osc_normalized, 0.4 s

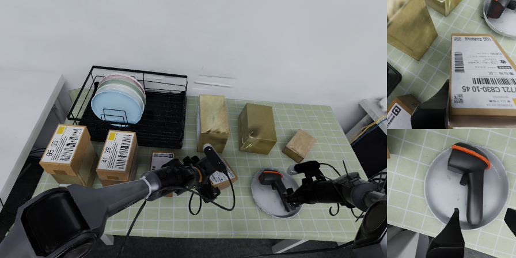R 236 -424 91, 32 7 -95, 18 -98 -2, 70. L 301 -145 104, 31 -48 -82, -90 -43 -9, 83. Camera 0 4 765, 60 -16 -79, -12 -99 11

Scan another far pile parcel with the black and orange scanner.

[0.094, 0.015, -0.254, 0.000, 0.000, 0.000, -0.39, 0.000, 0.000, 0.000, 0.000, 0.000, 0.000, 0.16]
